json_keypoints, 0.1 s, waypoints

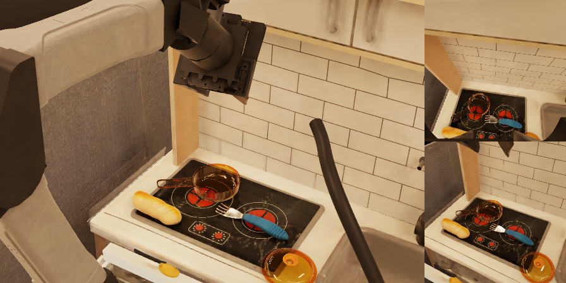R 345 3 269, 76 10 -64, 14 -99 1, 55. Camera -337 -393 743, 70 43 -57, 52 -85 0
{"arm": {"points": [253.2, -8.7, 346.0, 339.3, 40.8, 268.7, 350.0, -33.8, 269.7]}}

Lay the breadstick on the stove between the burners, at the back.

{"arm": {"points": [254.4, -21.3, 293.9, 316.5, 48.9, 210.3, 349.6, -17.8, 212.0]}}
